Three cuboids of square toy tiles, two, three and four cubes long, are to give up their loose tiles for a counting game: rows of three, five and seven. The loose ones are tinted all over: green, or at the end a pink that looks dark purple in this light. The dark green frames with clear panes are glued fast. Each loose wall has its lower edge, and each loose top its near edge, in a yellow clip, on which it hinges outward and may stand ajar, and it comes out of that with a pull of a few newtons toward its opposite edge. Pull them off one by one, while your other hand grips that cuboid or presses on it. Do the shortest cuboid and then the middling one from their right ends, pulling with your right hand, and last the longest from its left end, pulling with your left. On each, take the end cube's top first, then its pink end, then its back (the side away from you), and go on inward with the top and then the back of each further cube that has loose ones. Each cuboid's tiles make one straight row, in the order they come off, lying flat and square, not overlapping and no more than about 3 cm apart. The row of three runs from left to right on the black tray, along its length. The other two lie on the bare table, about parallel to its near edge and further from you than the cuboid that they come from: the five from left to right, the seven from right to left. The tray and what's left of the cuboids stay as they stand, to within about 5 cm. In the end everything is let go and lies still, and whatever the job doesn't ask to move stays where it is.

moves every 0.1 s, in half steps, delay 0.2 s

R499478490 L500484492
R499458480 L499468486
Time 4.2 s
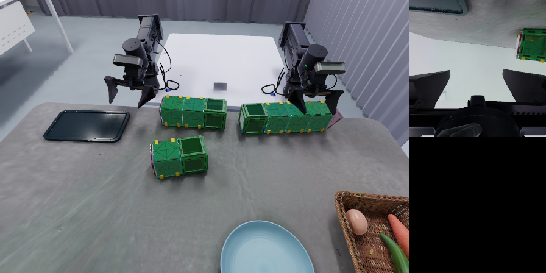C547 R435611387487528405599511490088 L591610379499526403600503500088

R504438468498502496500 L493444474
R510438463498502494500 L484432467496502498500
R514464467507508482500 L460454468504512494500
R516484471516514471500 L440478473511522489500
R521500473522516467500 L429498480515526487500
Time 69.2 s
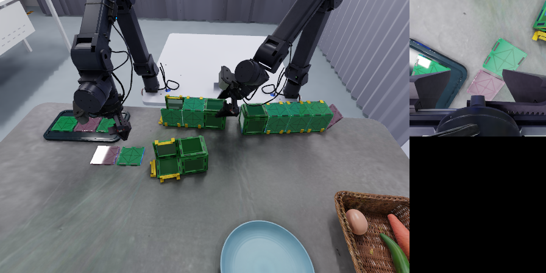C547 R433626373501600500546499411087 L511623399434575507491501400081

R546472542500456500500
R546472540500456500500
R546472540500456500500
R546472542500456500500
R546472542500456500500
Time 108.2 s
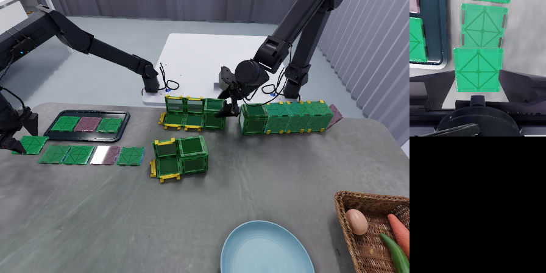C547 R361632362499600499504499400071 L511623399434575507491501400081

R482512503502510496490
R492514500
R498516500
R500518500
R498520500
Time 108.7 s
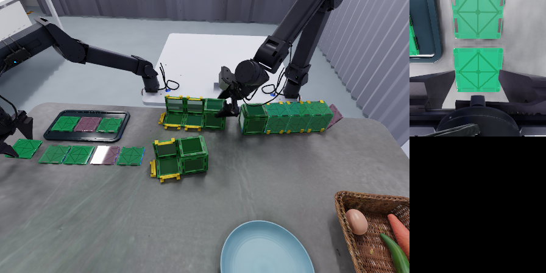C547 R356635362500600499497499400071 L511623399434575507491501400081

R498522500
R498520500
R500512500
R500508500
R500504500
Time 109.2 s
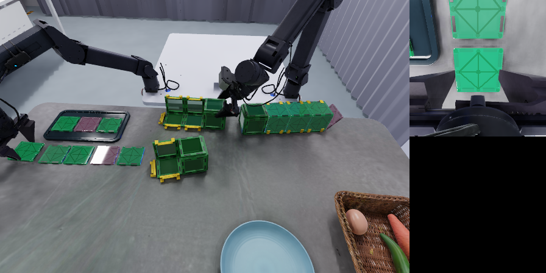C547 R355639362501600500497500400071 L511623399434575507491501400081

R500504500
R500504500
hold
hold
hold
hold
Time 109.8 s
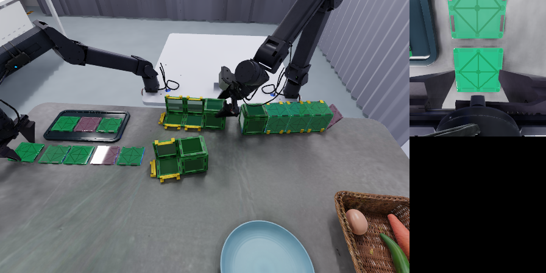C547 R355640362501600500497500400071 L511623399434575507491501400081

hold
R502500500500500500518 L500500500500500500514
R502500500500500500518 L500500500500500500507
R500500500500500500514 L500500500500500500506
L498498504
L500498504
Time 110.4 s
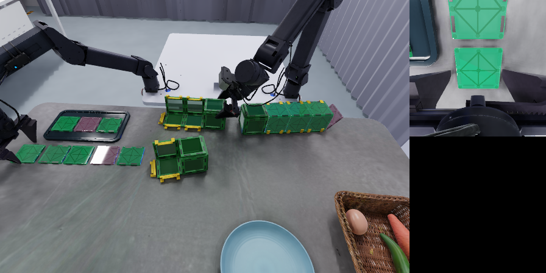C547 R355640362501600500497500400086 L511623399434575505492500400086

L500498504
L500498504
R504482500 L504480504
R510466501 L510460501
R534460506498484504500 L516448499500496500500
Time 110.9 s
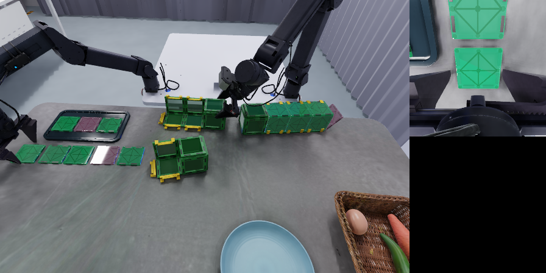C547 R355640362501600500497500400087 L511623399434575506492501400086

R557462509496470508500 L522454499500490498500
R566470504495460512500 L530472500502478492500
R566478502495458514500 L536486496501466490500
R540486502497472510500 L526496499502472492500
R538486502497472510500 L526500497502470492500
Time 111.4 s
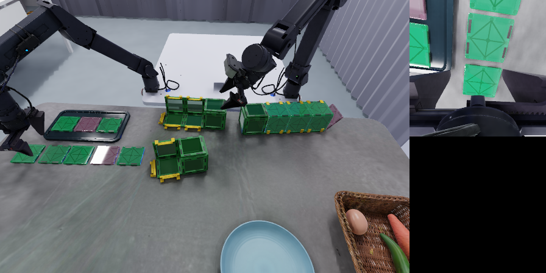C547 R367633364499600499514499401087 L515613399434575501500501400086

R551486509497468510500 L532498496502466492500
R542486504496474508500 L526498495502472492500
R544484498495472510500 L526498495502470492500
R552484507495468512500 L532500496504464492500
R542484504496474508500 L526498495502472494500
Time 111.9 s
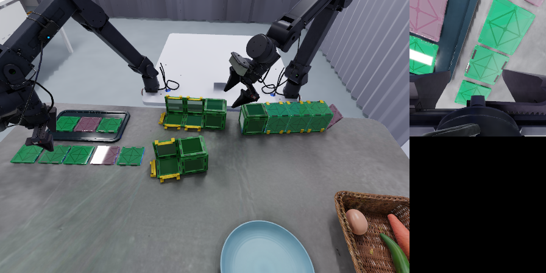C547 R379631366495600496535498406087 L521612399440579488522502402086

R542482500494472508500 L528502495502470494500
R554486507495468510500 L532502496502466492500
R544486504496474508500 L526500495502472494500
R544484500495472510500 L528500493502470494500
R552486507495468510500 L534500494504464494500
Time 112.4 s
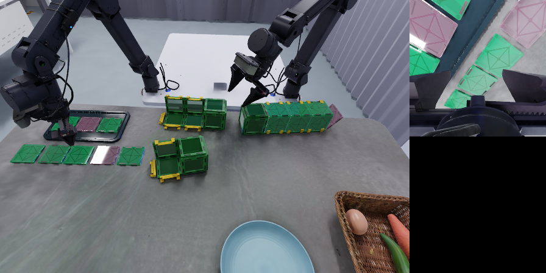C547 R392628369492599492555498417087 L527612400448582477543502410086

R544486504496474508500 L526500497502472494500
R544484500492472506500 L528502495502470494500
R554484507492468508500 L534502494502464494500
R546484504492474506500 L530500492500470494500
R546484502490474505500 L530500492504470494500
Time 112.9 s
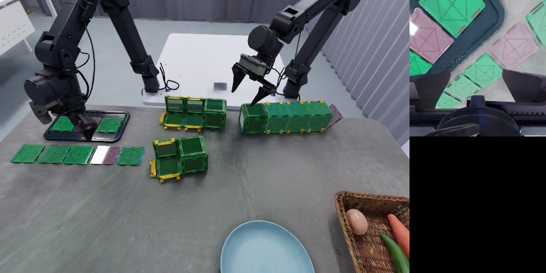C547 R404626371490599488572499430087 L533612400457585470562503421086

R554484505490468505500 L534498494506464496500
R546484502492474504500 L528498495502472496500
R548484501490472505500 L530498494502470496500
R558484505490468505500 L534496492504464496500
R546484504492474502500 L528496493502472496500
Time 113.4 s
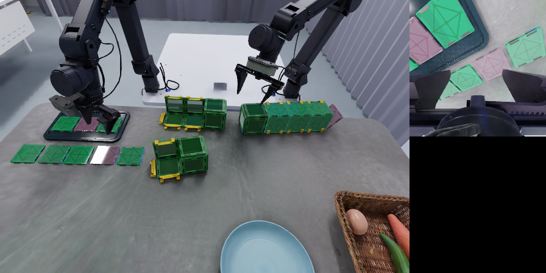C547 R416623373490598481585498447087 L539613400468588466578504437086

R548484501490474503500 L530498492502470496500
R560484507490468505500 L536498492504464496500
R550486503490474503500 L530496490502470496500
R546486502490474503500 L532498492502470496500
R558484505488468505500 L538498492502464494500
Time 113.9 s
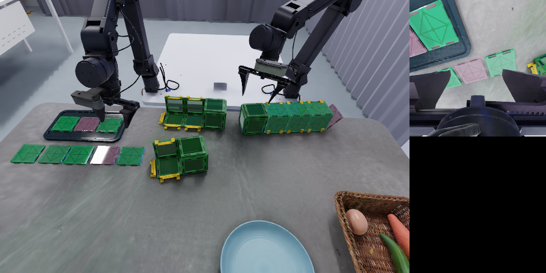C547 R428621375493597475594498466087 L544613400477591464589505455086

R548484501490474503500 L532498492502470494500
R548484501490474503500 L534498492502470494500
R560482505490468505500 L538498492504464494500
R548484503490474503500 L532498492502472494500
R546486504490476503500 L534498492502470494500
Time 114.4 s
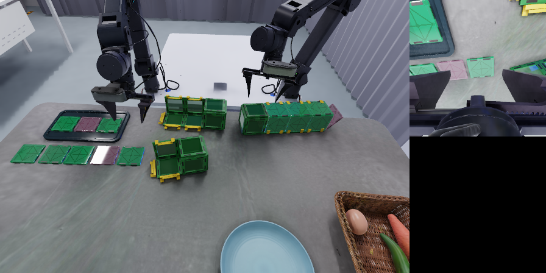C547 R439618377497595470599498486087 L550613400487593465597505475086

R560484507490470501500 L540496492502464494500
R550484503490474499500 L532496492500472494500
R550484503490474499500 L534498494502470496500
R562482505488468499500 L540498492504464500500
R548484503490474499500 L532498494502474498500
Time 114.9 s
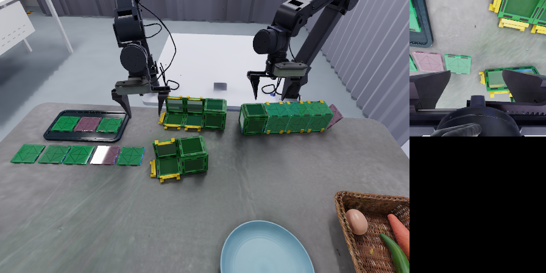C547 R454616379504594465599499510087 L556613400497595468600503501086

R550484503490474497500 L532498496502472500500
R564484507490468497500 L538498496504466500500
R552486503490474497500 L532496496502474498500
R552490503490474495500 L532498498504472498500
R564492505488468495500 L538498498506466500500
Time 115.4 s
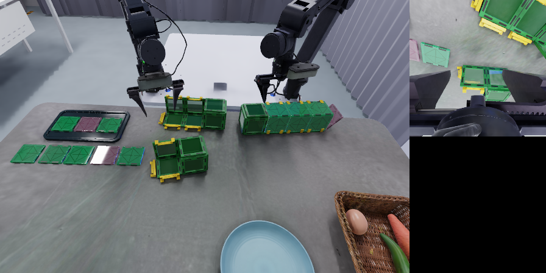C547 R466614381513592463595499533087 L562613399503596472597504524086

R583490508488460493500 L546498498508458500500
R585492508488458493500 L546498500508458500500
R554492501492472494500 L532498500504474498500
R554492501492474492500 L532500500504474498500
R566492504490468493500 L538498498506466500500
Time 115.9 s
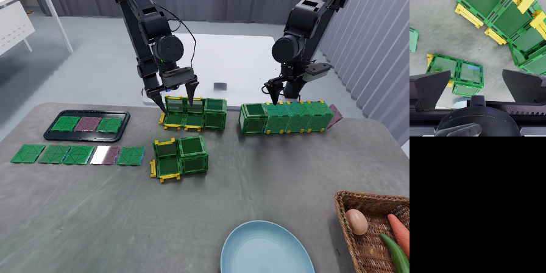C547 R481613384526589463583499556087 L569613398507598480587504550086

R554488503490474493500 L532498500504474498500
R558486503489472491500 L532498502506474498500
R570486504489466491500 L538500500508466498500
R556488503492474492500 L532498500504474498500
R558486503493472490500 L532498502504474500500
